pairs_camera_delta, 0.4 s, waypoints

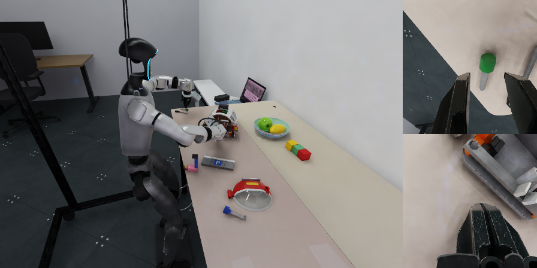R 77 20 1037, 1 22 97, 87 -49 11, 0. L -94 -187 1334, -6 68 73, -35 67 -65, 30. Camera 587, 0 -85 -53

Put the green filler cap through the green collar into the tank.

R: position x=+0 y=+0 z=+1 rotation rx=+0.0 ry=+0.2 rz=+0.1 | L: position x=+0 y=+13 z=+10 rotation rx=+0.3 ry=+1.6 rz=+0.5 grip=-1
